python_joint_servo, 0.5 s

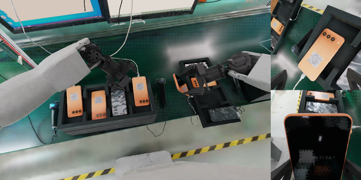R joints -30 -77 55 116 -38 -2 48, 419 -192 288, 2 82 -57, 99 4 9, 75. L joints 56 49 -71 -108 2 -13 66, 475 35 285, -18 -58 -80, -51 75 -43, 89. Torso joints -205. Base. Head -9 63. Camera 168 49 803, 45 -6 -89, -15 -99 -1
right.servo_j([-0.523, -1.348, 0.956, 2.031, -0.658, -0.038, 0.843])
right.gripper.move(0.075)
left.servo_j([0.970, 0.861, -1.242, -1.877, 0.034, -0.225, 1.160])
left.gripper.move(0.089)
torso.move(-0.205)
base.move(0.000, 0.000, 0.000)
head.move(-0.150, 1.102)

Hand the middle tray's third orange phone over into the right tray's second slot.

right.servo_j([-0.545, -1.396, 0.995, 1.936, -0.428, -0.136, 0.949])
right.gripper.move(0.035)
left.servo_j([1.141, 0.659, -1.399, -1.840, -0.357, -0.256, 1.364])
left.gripper.move(0.090)
